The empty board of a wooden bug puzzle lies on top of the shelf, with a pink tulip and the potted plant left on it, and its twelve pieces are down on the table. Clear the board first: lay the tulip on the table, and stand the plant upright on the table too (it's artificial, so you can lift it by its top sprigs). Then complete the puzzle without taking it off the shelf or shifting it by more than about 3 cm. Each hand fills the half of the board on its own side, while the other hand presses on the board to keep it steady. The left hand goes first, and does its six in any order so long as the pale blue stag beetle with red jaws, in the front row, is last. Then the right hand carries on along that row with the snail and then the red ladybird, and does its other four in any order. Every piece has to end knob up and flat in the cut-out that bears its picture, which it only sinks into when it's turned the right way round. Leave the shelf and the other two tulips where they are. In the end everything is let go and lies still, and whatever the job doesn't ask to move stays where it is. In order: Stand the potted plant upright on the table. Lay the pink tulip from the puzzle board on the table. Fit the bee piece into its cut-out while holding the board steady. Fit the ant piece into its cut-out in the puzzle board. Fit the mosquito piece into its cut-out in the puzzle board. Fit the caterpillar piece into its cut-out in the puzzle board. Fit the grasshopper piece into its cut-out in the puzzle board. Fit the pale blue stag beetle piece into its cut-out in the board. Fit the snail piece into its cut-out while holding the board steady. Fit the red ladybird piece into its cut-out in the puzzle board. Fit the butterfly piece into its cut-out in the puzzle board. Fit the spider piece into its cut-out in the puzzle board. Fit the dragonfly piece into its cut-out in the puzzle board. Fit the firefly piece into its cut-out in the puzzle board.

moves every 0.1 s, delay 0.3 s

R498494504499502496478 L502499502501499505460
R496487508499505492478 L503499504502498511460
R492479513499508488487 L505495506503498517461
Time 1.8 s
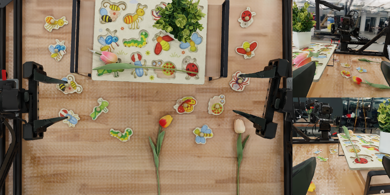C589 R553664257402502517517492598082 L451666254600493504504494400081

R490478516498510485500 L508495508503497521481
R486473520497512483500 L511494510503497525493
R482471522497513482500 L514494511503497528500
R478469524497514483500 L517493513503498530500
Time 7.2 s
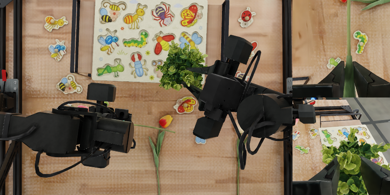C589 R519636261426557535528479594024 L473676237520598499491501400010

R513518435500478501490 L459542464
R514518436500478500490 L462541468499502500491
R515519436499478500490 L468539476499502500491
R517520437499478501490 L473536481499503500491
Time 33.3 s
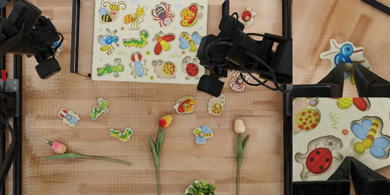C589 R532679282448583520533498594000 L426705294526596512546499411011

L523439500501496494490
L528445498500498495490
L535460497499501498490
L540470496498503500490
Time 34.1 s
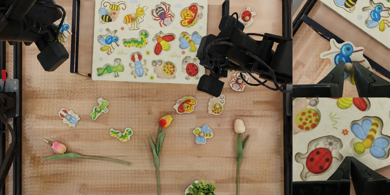C589 R532679282448583520533498594000 L447664294534593516553495415011

L538524495501506506490
L533525495501505505490
L518520499501502502490
L506516499
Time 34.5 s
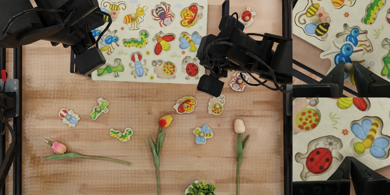C589 R532679282448583520533498594000 L466669292527596511545497411011

L500508501
hold
hold
hold
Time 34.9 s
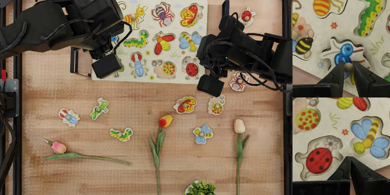C589 R532679282448583520533498594000 L472677291524596511542500409011

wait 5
L501500501
L502501500
L502501500
L501502501
L500503500
L500505500
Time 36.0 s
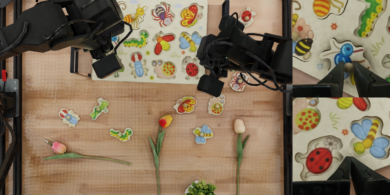C589 R532679282448583520533498594000 L472677291525596511542500409011

L500506500
L500506500
L500504500
L499502500
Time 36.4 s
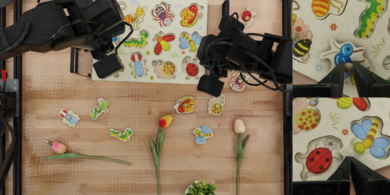C589 R532679282448583520533498594000 L472678291525596511542500409011

L499502500
L500502500
hold
hold
